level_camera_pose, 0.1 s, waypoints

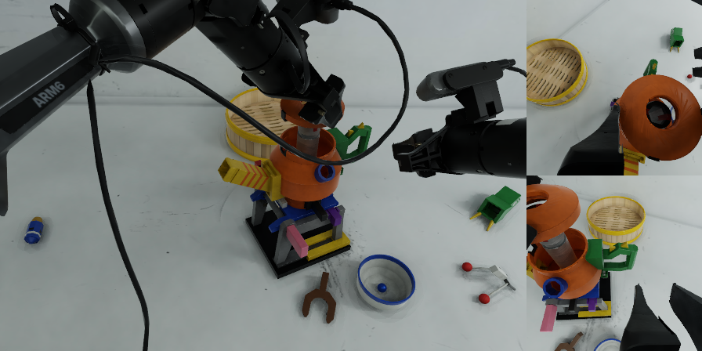R 202 306 397, -32 59 74, 92 0 39, 33. L 60 248 413, 51 76 41, 64 -1 -77, 81. Camera 515, 1 67 74, 100 -1 0
R551577349468559574592500539033 L515562353551576541564499423081

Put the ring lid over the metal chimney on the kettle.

R551577349469559574592500539034 L515563353551576541564499423070
